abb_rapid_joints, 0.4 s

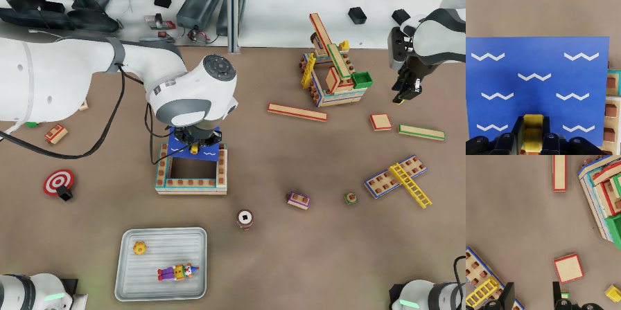R joints 6 6 -1 -119 0 123 -74, 559 -477 242, 0 0 -100, 98 -18 0, 43. L joints -23 29 -29 -105 27 116 -66, 426 117 144, 2 24 -97, 2 -97 -24, 22. Camera 11 -1 904, 45 0 -89, 2 -100 1
T_ROB_R: MoveAbsJ [5.9,5.7,-1.4,-118.7,0.4,123.5,-74.4], vmax, fine, tool0;
T_ROB_R: g_MoveTo 43.1;
T_ROB_L: MoveAbsJ [-23.0,28.5,-29.5,-105.1,27.0,116.3,-65.6], vmax, fine, tool0;
T_ROB_L: g_MoveTo 21.9;

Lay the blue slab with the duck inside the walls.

T_ROB_R: g_MoveTo 43.6;
T_ROB_L: MoveAbsJ [-22.8,25.8,-30.2,-110.2,25.5,117.1,-66.9], vmax, fine, tool0;
T_ROB_L: g_MoveTo 0.4;
